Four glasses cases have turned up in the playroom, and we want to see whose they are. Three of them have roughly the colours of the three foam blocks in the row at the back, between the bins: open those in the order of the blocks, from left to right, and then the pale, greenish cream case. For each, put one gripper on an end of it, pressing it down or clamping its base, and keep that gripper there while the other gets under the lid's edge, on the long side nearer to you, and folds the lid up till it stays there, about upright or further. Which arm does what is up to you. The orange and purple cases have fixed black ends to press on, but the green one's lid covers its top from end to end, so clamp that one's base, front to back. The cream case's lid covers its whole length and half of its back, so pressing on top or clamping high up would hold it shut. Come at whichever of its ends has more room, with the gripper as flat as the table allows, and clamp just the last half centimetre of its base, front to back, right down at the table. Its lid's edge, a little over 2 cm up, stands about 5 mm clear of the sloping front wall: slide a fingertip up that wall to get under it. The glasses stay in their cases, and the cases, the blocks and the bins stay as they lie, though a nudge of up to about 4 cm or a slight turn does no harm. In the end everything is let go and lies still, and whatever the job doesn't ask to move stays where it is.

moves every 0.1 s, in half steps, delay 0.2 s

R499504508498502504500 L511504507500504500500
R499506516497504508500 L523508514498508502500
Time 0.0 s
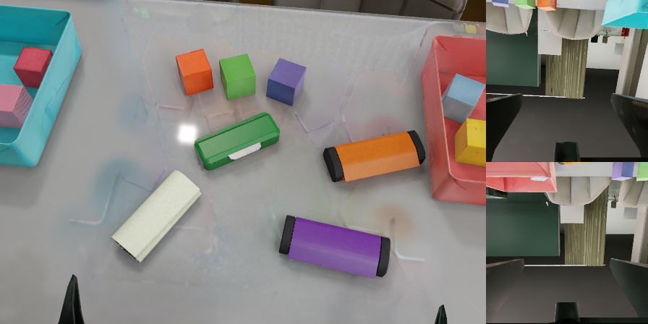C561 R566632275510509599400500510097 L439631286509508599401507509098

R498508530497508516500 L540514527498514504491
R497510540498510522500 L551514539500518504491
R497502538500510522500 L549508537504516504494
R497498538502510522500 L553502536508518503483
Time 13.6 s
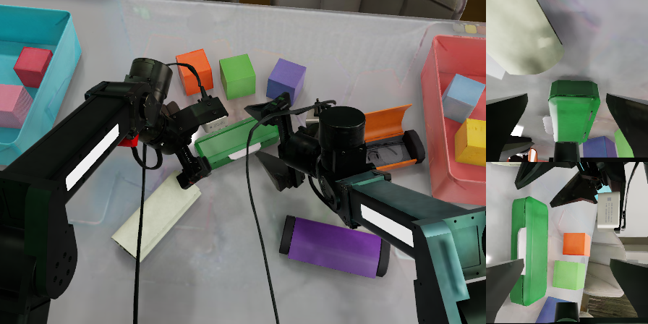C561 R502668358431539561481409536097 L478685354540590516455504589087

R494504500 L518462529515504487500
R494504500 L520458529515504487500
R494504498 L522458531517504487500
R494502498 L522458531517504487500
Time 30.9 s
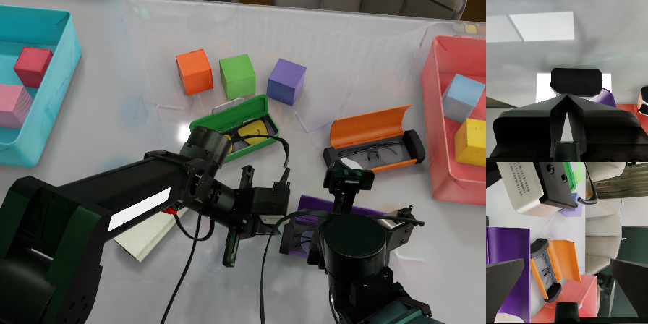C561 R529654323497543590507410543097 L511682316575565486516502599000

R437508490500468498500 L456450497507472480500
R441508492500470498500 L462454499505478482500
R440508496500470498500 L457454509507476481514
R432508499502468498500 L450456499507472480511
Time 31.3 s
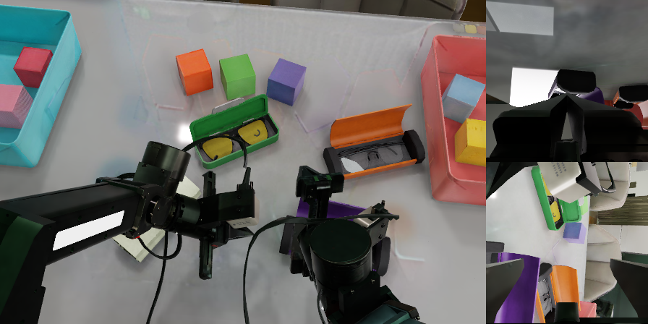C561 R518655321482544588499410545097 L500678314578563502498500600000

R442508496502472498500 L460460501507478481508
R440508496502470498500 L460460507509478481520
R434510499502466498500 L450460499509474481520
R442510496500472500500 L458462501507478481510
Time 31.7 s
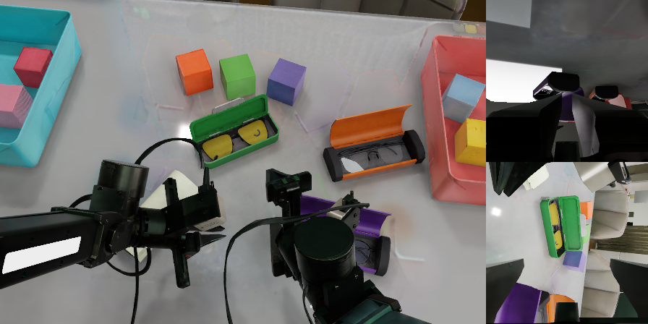C561 R508656321467544584491410544097 L490676314578560517479499598015

R441512494500470500500 L458462505509478483521
R434514497500466498500 L450464499511476483520
R444514496500470498500 L458468501511480483510
R441516494500470498500 L458470503511480483521
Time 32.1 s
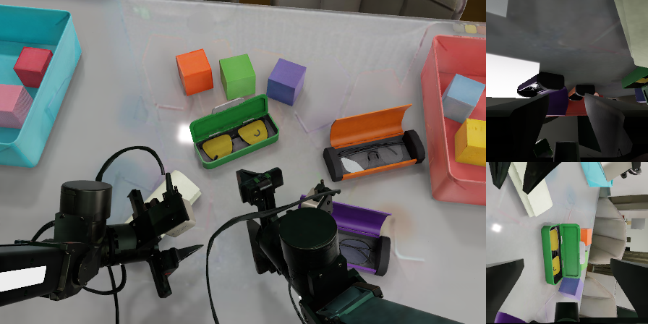C561 R497658322452544576484410541097 L479675312575557533461498592044

R436520496500468498500 L450470497511476483520
R443516494500472498500 L458470501511482485511
R443518492500470498500 L458472503513482485517
R436522496502466498500 L448478500513476485516
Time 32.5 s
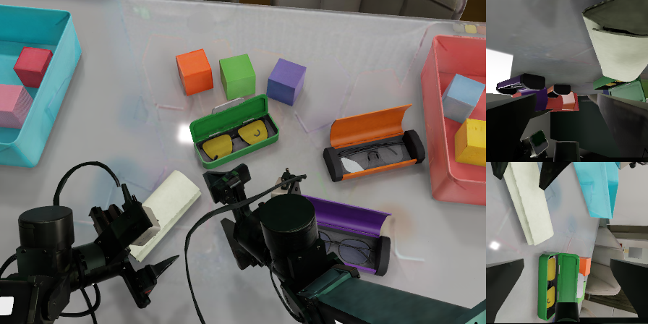C561 R486660322439544566476410537097 L467675311570553548444499583068

R445520494500470498500 L456478501511480487508
R451522491500474498500 L464482502513484487500
R454520495500476498500 L466488500513488487500
R455522493500476498500 L468490500511488489500
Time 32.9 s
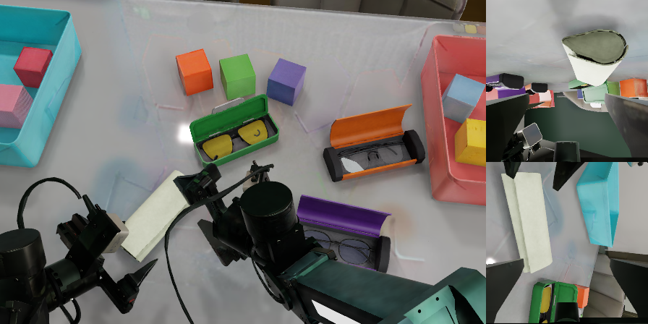C561 R476663322429544555470410532097 L457676310562550561430499571083

R463518490500478498500 L476484504511492491500
R475514492500486500500 L488480505511498491500
R481514493500490500500 L496486504512500493500
R482514495500490500500 L502490504512502493500
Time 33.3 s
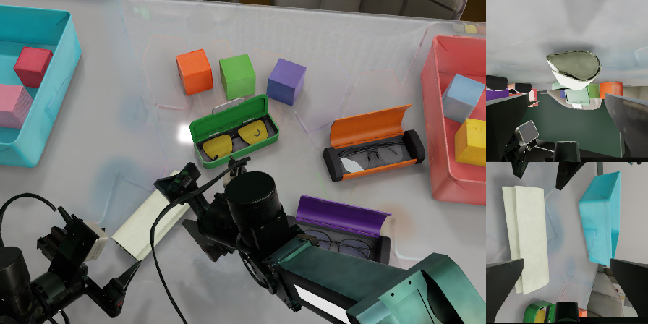C561 R470666322423544546466410529097 L449679310555548568422500563083

R484514495500490500500 L502490504510504493500
R485514493500490498500 L502486504512504493500
R485514493500492498500 L504488504510504493500
R486514495500492500500 L504488504510506493500
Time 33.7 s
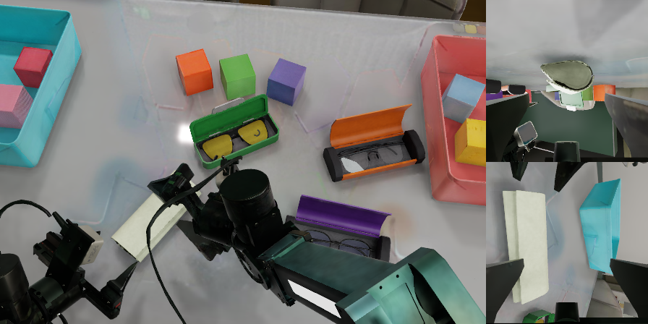C561 R467668323421544543465410527097 L447681309553547570420501560083

R486514495500492500500 L502486504510506493500
R490510495500494500500 L506482504512506493500
R494506494 L512476503512508493500
R496504494 L512474503510508493500
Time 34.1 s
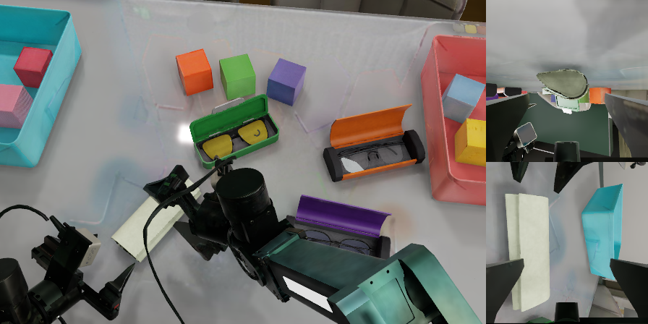C561 R465669323420544540464410526097 L446684309551547572418501558083

R496506494 L512474503510510493500
R496506494 L514476503510510493500
R496504494 L514476503508510493500
R496502494 L510480501508508495500
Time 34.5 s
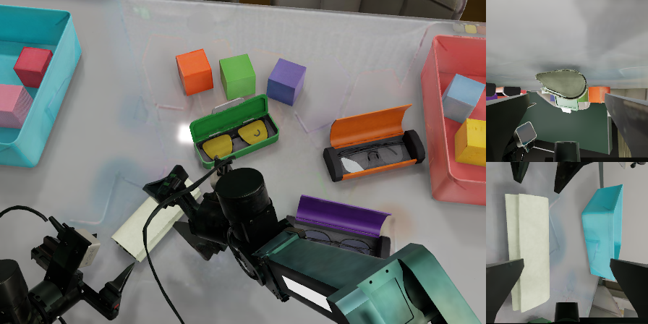C561 R465669323419544540464410526097 L446684310552546572419501558083

R498502498 L506490500504504498500
L504496500
hold
hold
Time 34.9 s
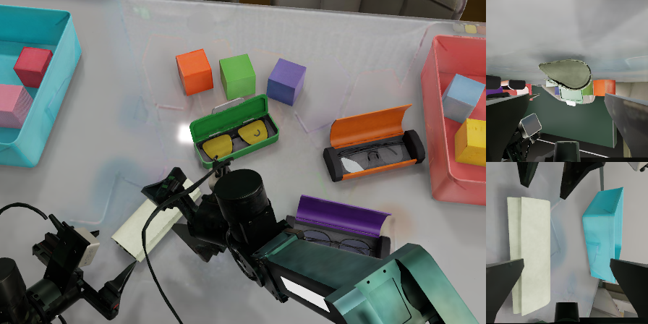C561 R465670322419544539464410526097 L447681310555543572420500561083

hold
L504508504
R500502500 L506518506
R500504500 L507534508
R502506500 L507542512
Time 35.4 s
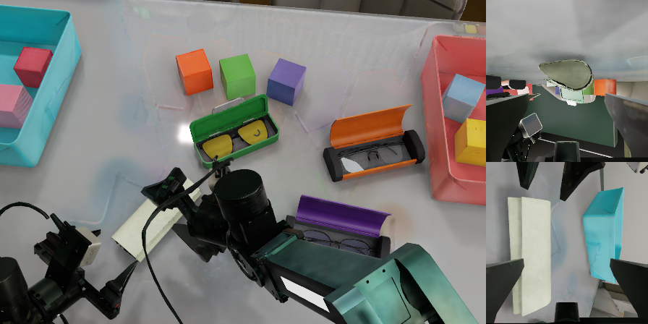C561 R465670322419544539464410526097 L448682310556542572421500561083

R502504502 L505536512500498500495
R502504502 L503528510500498502495
R502506502 L498518506500498502490
R502504502 L498514504500498502493
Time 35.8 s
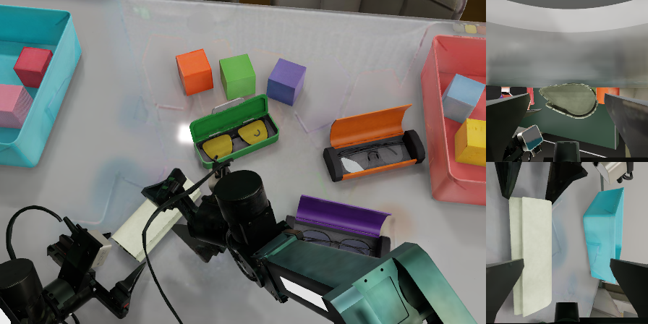C561 R465671322419544539464410526097 L450689312556542571421501562081

R498516504 L498508502500498502474
R496526506 L498504500500498500477
R494528504 L496502500500498500488
R492520507 L498502500498498500488
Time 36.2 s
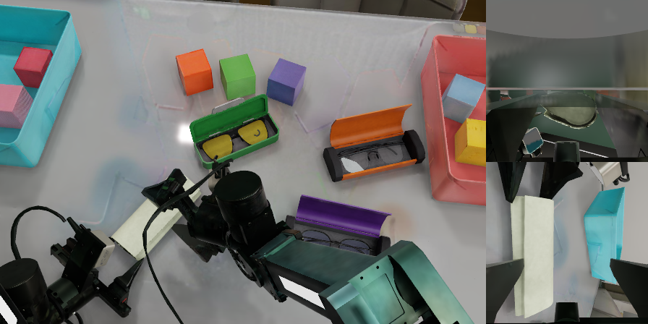C561 R464673322419544539464410525097 L450691312556542571421501562063

R489508511 L498502500498498500488
R487504509 L496504500
R488504507 L498502500
R490506505
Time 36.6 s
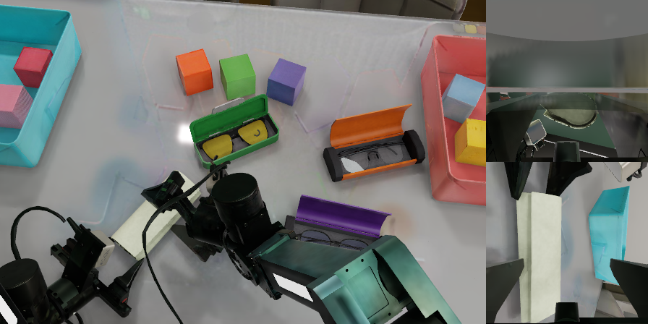C561 R463676324419543539464410525097 L450691312556542571421501561063

R494506504
R496504502
R498502502
R496500502
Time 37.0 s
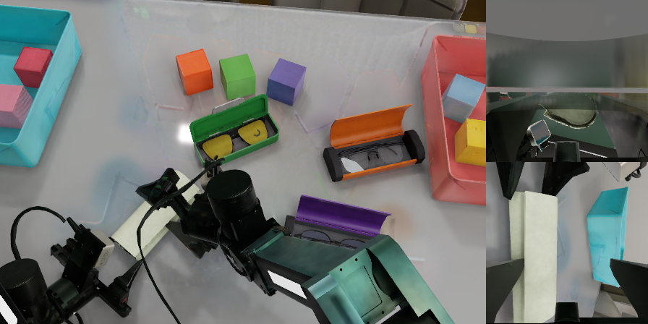C561 R461676325418543538464410524097 L450691312556542571421501561063

R496496500
R498492500
R496486502
R492476507
